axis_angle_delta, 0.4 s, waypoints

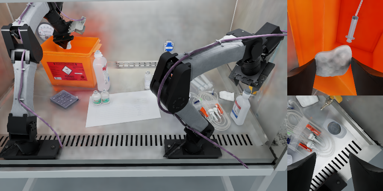R 129 -502 219, 46 -46 -76, -71 -71 0, 58. L 507 269 216, 35 -26 -90, -93 1 -37, 59. Camera -472 -128 681, 76 0 -64, 0 -100 -1

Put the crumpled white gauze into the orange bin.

right position: 0.0 0.0 0.0; rotation: 0.17 -0.69 0.70 0.1; gripper: 5.8
left position: 0.2 4.2 -11.5; rotation: 0.53 0.81 -0.26 10.8; gripper: 5.2
